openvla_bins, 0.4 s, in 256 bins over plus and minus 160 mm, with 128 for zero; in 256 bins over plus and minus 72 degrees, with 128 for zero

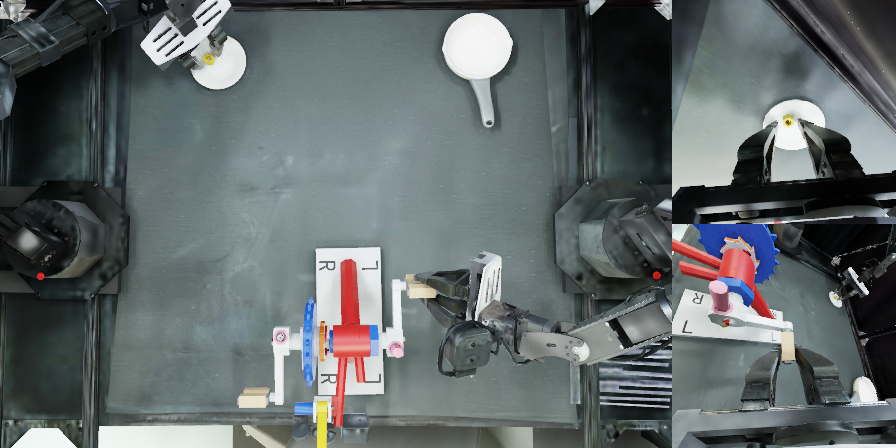R 125 90 683, -76 -23 60, -2 -93 -38, 16. L -228 -295 834, 0 5 100, 76 -65 3, 29. Camera 832, -1 -6 -100

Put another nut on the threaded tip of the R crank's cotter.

128 128 128 128 128 128 61 128 128 129 128 128 128 105
